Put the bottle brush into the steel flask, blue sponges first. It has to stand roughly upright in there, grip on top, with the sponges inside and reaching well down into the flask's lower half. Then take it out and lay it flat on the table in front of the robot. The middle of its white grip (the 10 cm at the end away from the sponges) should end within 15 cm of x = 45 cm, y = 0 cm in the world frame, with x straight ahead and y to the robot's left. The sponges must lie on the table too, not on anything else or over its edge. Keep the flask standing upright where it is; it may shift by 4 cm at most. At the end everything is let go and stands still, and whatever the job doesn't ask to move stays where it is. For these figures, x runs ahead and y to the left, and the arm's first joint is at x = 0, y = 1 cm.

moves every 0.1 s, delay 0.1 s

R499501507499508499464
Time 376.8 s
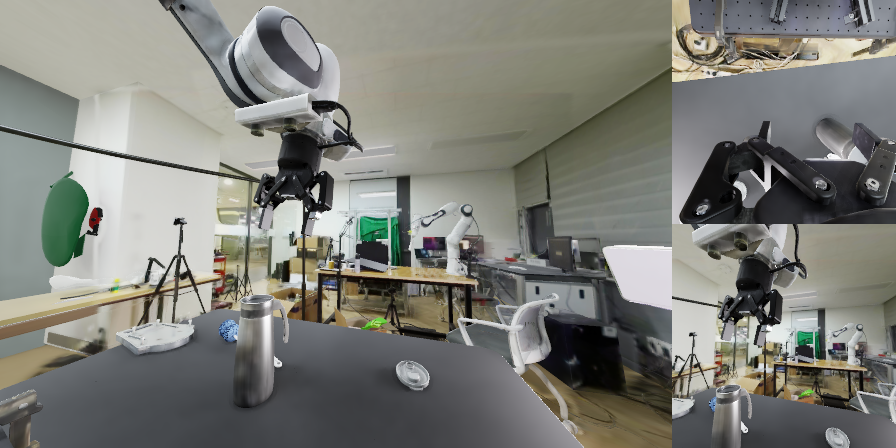C495 R477501333484598490410489543088e415396253

R498501514498515497464
R498501520497521496467
R497501525496525495477
R496502535497525496486
R496503544497523497495
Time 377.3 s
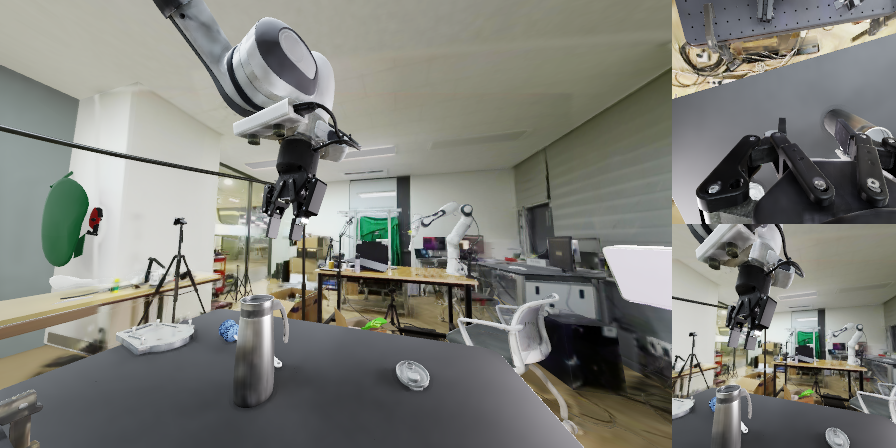C495 R476501336486598490418494557057e415396254

R497504545497520498500
R497507549497520498500
R496509552497521498500
R496508548497519498500
R494510549497519498500
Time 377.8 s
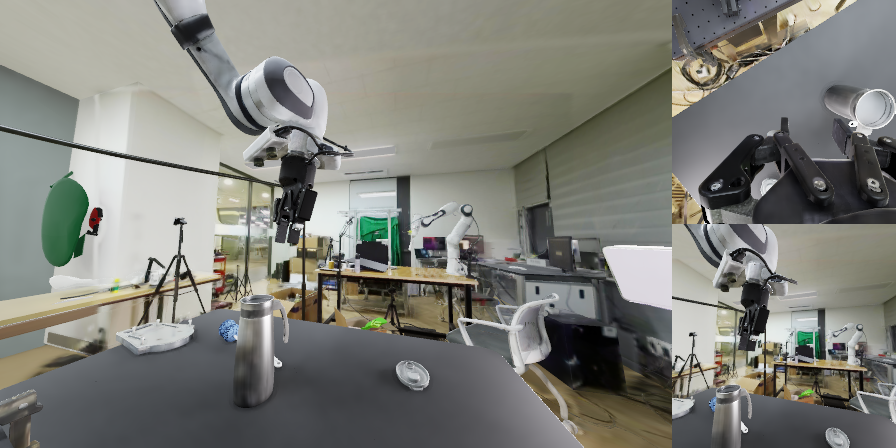C495 R474503350488599490435500576052e418395264

R493511551497520498500
R494510547498519498500
R493512548498520498500
R492514549498521498500
R493512543498519498500
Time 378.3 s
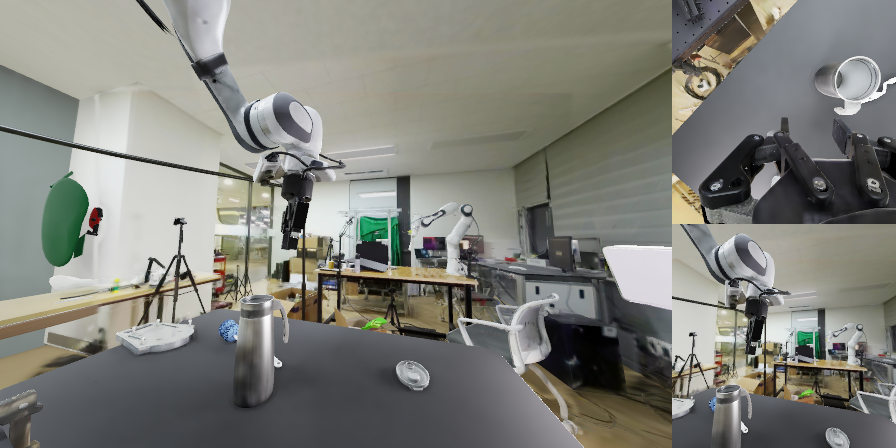C495 R471508367491599489455506589052e424396278

R492515545497519498500
R492517546497521498500
R493515541497518498500
R493518542497519498500
R493521543497520497500
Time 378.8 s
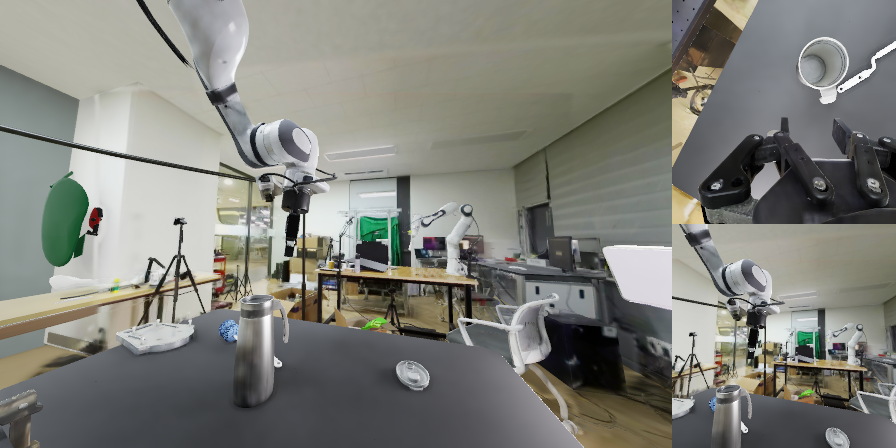C495 R468513381491599488477510597052e428399289

R495518537497518497500
R494521537497519496500
R494523539496521496500
R496519532497517496500
R496523534496518495500
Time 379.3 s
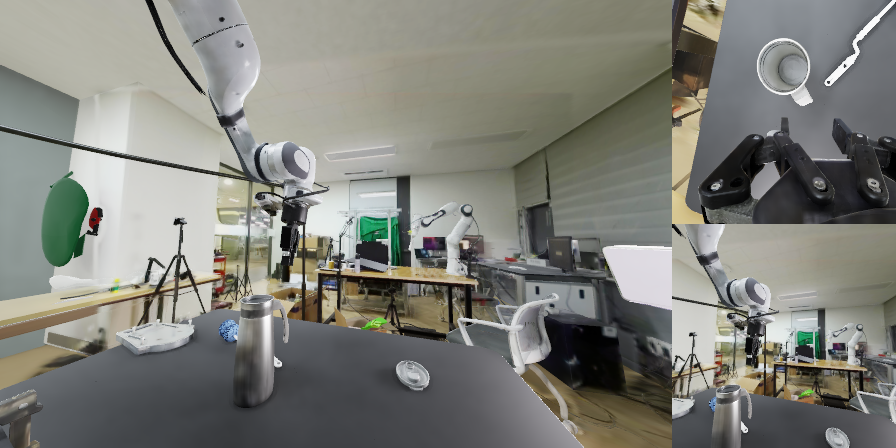C495 R464520393491599487500513599052e432404301

R495527535496520495500
R497522528497516495500
R497526529496518495500
R497529530496521494500
R499523524497516495500
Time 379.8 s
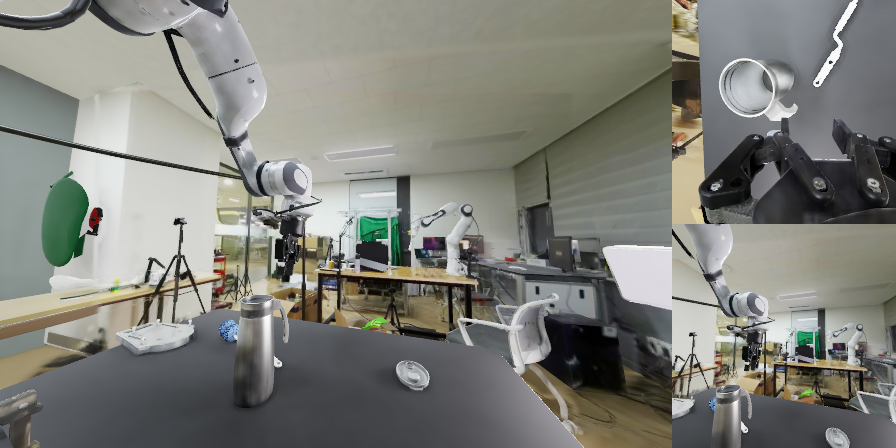C495 R460529403491598485522517596052e433410311

R498528525496518495500
R497532525496520494500
R499525520497516495500
R497530520497516495500
R496535519497517495500
